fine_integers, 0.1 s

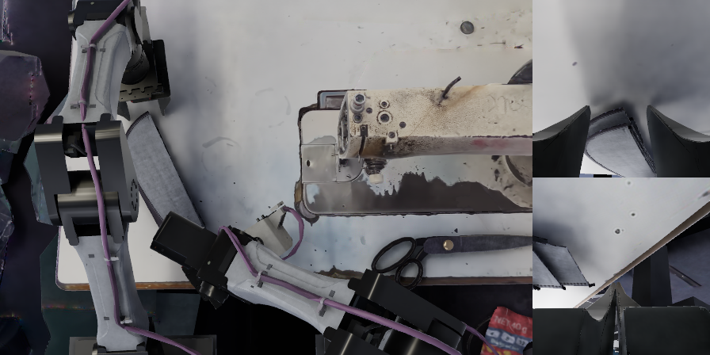R 123 102 17, 7 11 -99, -81 -58 -12, 0. L 408 202 17, 0 0 -100, 15 -99 0, 54. Camera 45 3 1059, 23 0 -97, -1 -100 0
12327,10250,1685,-26819,13686,-178,0,40803,20181,1732,31300,2424,-36,5350

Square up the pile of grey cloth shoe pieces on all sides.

12570,10407,1617,-26758,13794,-185,0,40557,20077,1718,31320,2265,-27,5476
